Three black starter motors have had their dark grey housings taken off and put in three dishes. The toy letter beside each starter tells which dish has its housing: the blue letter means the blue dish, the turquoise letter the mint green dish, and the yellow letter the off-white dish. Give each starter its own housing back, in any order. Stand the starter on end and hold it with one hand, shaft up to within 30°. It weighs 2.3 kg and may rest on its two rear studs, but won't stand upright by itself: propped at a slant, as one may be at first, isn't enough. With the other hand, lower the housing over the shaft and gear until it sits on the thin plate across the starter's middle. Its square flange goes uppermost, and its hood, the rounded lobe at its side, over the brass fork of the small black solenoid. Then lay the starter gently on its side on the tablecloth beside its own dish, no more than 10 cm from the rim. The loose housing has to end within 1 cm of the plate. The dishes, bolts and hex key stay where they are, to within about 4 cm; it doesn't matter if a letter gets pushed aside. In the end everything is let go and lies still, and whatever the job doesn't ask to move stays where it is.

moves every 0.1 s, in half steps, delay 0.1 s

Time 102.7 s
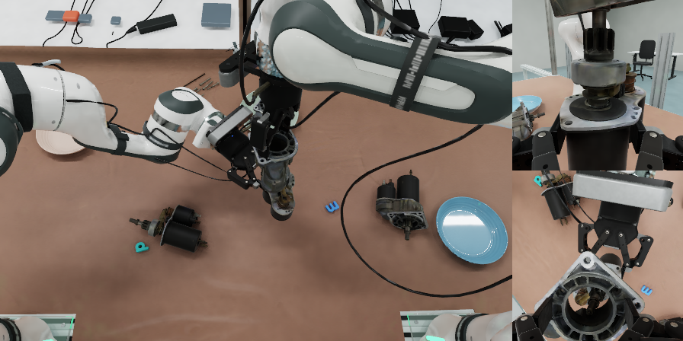C563 R510648336498597477554520582080e605577279 L516680331572499431431500428062e386616317

R497520522508502504490 L502504494
R501532522506502504490 L502504494
R501540522506502504490 L502502494
R501546520506502504490 L504500490
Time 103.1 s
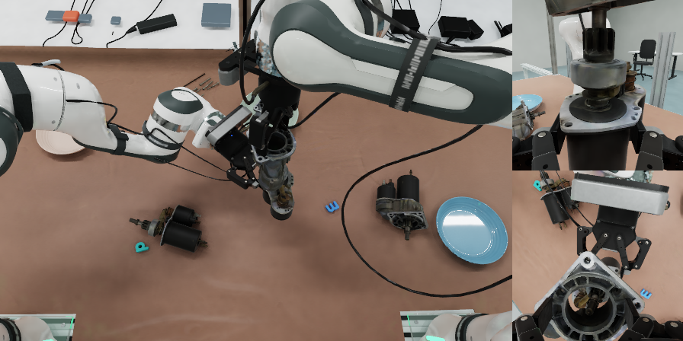C563 R509649337497598478554520582080e605577279 L516681331572499431431500428062e386616317

R502546516506500502490 L506496488
R500544512 L508494488
R498536506 L508494486
R498532500 L508492486
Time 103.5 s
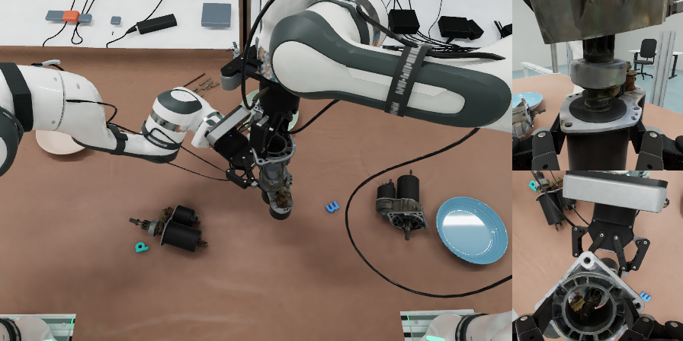C563 R509653338496598478555520581080e605577279 L515682332573499431431499427062e386616317

R498530492 L510488486
R498530486 L510486486
R499530480 L512482486
R499530476 L512480486
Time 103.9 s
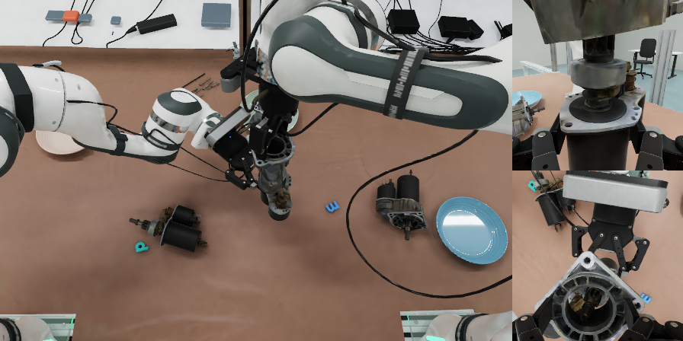C563 R509654338496598479555520581080e606577279 L515683331572500431431499428062e386617317

R499536478506500502490 L512478488
R499542480508500502490 L512478490
R498546484514500500490 L512476492
R498550486520500501490 L514472492
